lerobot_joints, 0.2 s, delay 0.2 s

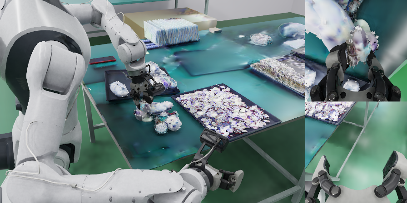R joints -111 -50 133 -95 -37 -52 27, 383 -495 124, 85 39 -34, 42 -91 0, 121. L joints -4 -67 13 -107 11 12 -66, 338 4 64, 12 -15 -98, -96 -28 -7, 39. Camera -28 -928 690, 35 78 -52, 91 -40 0
{"right_j1.pos": -110.8, "right_j2.pos": -49.8, "right_j3.pos": 133.0, "right_j4.pos": -94.9, "right_j5.pos": -36.8, "right_j6.pos": -52.2, "right_j7.pos": 26.9, "right_grip.pos": 100, "left_j1.pos": -3.8, "left_j2.pos": -66.6, "left_j3.pos": 13.2, "left_j4.pos": -106.9, "left_j5.pos": 10.8, "left_j6.pos": 11.5, "left_j7.pos": -65.6, "left_grip.pos": 33}

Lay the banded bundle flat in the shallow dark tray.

{"right_j1.pos": -110.8, "right_j2.pos": -49.8, "right_j3.pos": 133.0, "right_j4.pos": -94.9, "right_j5.pos": -36.8, "right_j6.pos": -52.2, "right_j7.pos": 26.9, "right_grip.pos": 100, "left_j1.pos": -4.9, "left_j2.pos": -66.0, "left_j3.pos": 12.3, "left_j4.pos": -108.1, "left_j5.pos": 9.8, "left_j6.pos": 11.7, "left_j7.pos": -66.8, "left_grip.pos": 0}
